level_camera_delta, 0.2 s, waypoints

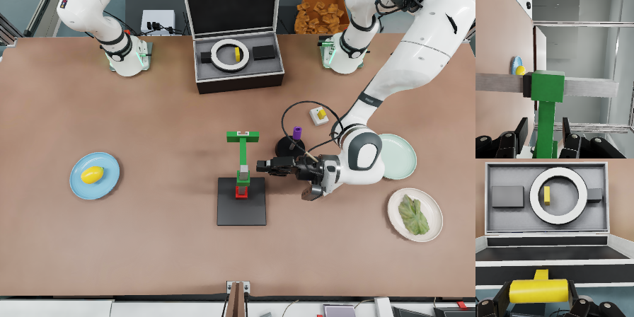R -35 593 982, 1 98 -18, -99 -1 -11, 69. L 59 688 213, -100 1 6, -1 -100 0, 45. Camera 943, -1 94 33, 100 1 0

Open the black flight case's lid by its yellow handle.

R501499497499500499520 L499500500500498501501
